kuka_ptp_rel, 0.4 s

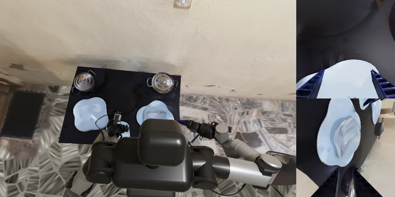R joints 16 -87 24 -123 -149 24 67, 240 -182 127, 26 79 -56, 18 53 83, 26. L joints 28 35 -17 -139 8 64 68, 226 233 15, 50 -8 -86, -15 -99 0, 85. Camera 35 13 1234, 31 2 -95, 5 -100 -1

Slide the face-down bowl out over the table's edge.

R: GRIP(26.3)
L: PTP_REL {A1 5.66, A2 0.87, A3 -0.01, A4 -1.76, A5 -1.71, A6 -3.71, A7 0.05}
L: GRIP(84.9)
